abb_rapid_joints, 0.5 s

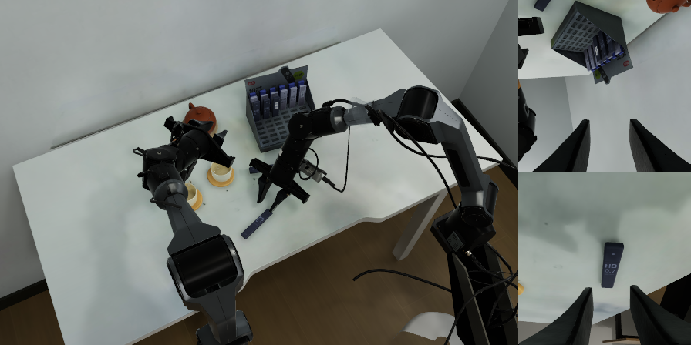R joints 49 124 -83 43 47 71, 270 71 57, -20 53 -82, -91 -42 -5, 31. L joints 9 86 -60 -70 46 -77, 381 147 259, 51 -70 -50, 85 49 17, 31. Camera -250 365 1123, 48 -25 -84, -46 -89 0
T_ROB_R: MoveAbsJ [48.8,124.1,-82.6,42.9,47.2,71.4], vmax, fine, tool0;
T_ROB_R: g_MoveTo 31.4;
T_ROB_L: MoveAbsJ [8.5,86.5,-59.7,-70.1,45.7,-77.2], vmax, fine, tool0;
T_ROB_L: g_MoveTo 30.5;

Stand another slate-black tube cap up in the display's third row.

T_ROB_R: MoveAbsJ [49.1,126.7,-80.5,48.4,43.7,70.9], vmax, fine, tool0;
T_ROB_R: g_MoveTo 32.3;
T_ROB_L: g_MoveTo 30.9;
